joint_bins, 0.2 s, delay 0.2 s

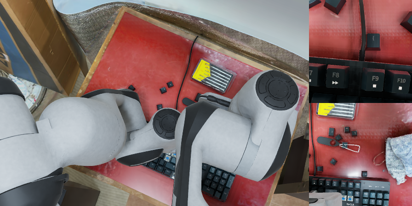R joints 0 -38 0 -158 1 121 45, 332 -232 303, -1 2 -100, -3 -100 -2, 78. L joints -44 15 -3 -152 5 166 -7, 276 -85 61, 0 0 -100, -1 -100 0, 20. Camera 117 -108 1166, 23 8 -97, 31 -95 0

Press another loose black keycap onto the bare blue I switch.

128 128 128 128 128 128 128 255 123 136 137 138 118 126 81 66
